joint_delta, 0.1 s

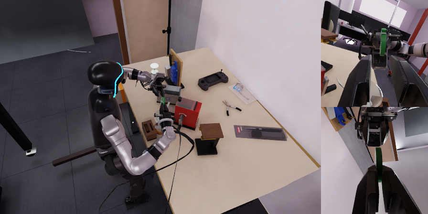R joints -27 -63 10 -15 -94 -19 -48, 261 -63 236, 23 96 13, -93 18 31, 7. L joints -62 57 -52 8 -91 7 -62, 276 10 226, -8 -98 19, -94 14 32, 25. Camera 29 -636 965, 23 60 -77, 93 -36 0

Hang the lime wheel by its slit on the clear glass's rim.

R509522494500548497536498 L636632537423484412550515
